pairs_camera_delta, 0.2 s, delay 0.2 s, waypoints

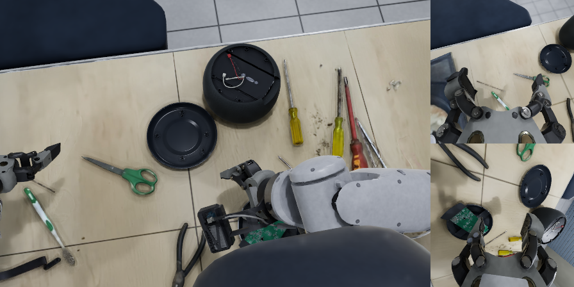R 42 89 764, -42 7 90, -34 -94 -8, 82. L -335 -4 730, 11 -55 83, 99 11 -6, 121. Camera 856, 0 -32 -95

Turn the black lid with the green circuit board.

R: position x=+1 y=+54 z=+5 rotation rx=-1.8 ry=+9.0 rz=-15.7 grip=+1
